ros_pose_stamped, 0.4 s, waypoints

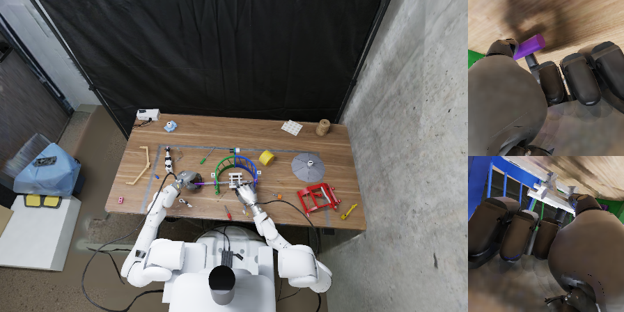R 465 -3 51, 66 24 -71, -72 -7 -69, 11, tips -67 -153 227, -66 -171 228, -31 -138 134, -12 -143 127, 7 -146 125. L 484 207 25, 3 -39 -92, 100 8 0, 14, tips -49 158 217, -49 182 218, -18 147 127, 0 153 117, 17 159 112. Camera -125 -11 1378, 51 2 -86, 5 -100 1
right_pose: {position: {x: 0.4645, y: -0.0025, z: 0.0513}, orientation: {x: -0.708, y: 0.596, z: -0.190, w: 0.328}}
right_gripper: {position: 0.0108}
right_thumb: {thumb_x: -0.0671, thumb_y: -0.1528, thumb_z: 0.2269}
right_index: {index_x: -0.0661, index_y: -0.1711, index_z: 0.2275}
right_middle: {middle_x: -0.0306, middle_y: -0.1376, middle_z: 0.1344}
right_ring: {ring_x: -0.0122, ring_y: -0.1426, ring_z: 0.1270}
right_little: {little_x: 0.0066, little_y: -0.1461, little_z: 0.1254}
left_pose: {position: {x: 0.4841, y: 0.2072, z: 0.0254}, orientation: {x: 0.664, y: 0.722, z: -0.134, w: 0.145}}
left_gripper: {position: 0.0141}
left_thumb: {thumb_x: -0.0489, thumb_y: 0.1582, thumb_z: 0.2172}
left_index: {index_x: -0.0493, index_y: 0.1819, index_z: 0.2185}
left_middle: {middle_x: -0.0178, middle_y: 0.1470, middle_z: 0.1266}
left_ring: {ring_x: -0.0004, ring_y: 0.1529, ring_z: 0.1172}
left_little: {little_x: 0.0172, little_y: 0.1589, little_z: 0.1121}

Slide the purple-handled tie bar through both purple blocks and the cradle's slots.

right_pose: {position: {x: 0.4645, y: -0.0026, z: 0.0505}, orientation: {x: -0.713, y: 0.590, z: -0.187, w: 0.330}}
right_gripper: {position: 0.0000}
right_thumb: {thumb_x: -0.0672, thumb_y: -0.1526, thumb_z: 0.2270}
right_index: {index_x: -0.0660, index_y: -0.1709, index_z: 0.2275}
right_little: {little_x: 0.0066, little_y: -0.1462, little_z: 0.1253}
left_pose: {position: {x: 0.4860, y: 0.1958, z: 0.0268}, orientation: {x: 0.667, y: 0.719, z: -0.134, w: 0.146}}
left_gripper: {position: 0.0000}
left_thumb: {thumb_x: -0.0489, thumb_y: 0.1581, thumb_z: 0.2173}
left_index: {index_x: -0.0493, index_y: 0.1818, index_z: 0.2185}
left_ring: {ring_x: -0.0004, ring_y: 0.1529, ring_z: 0.1173}
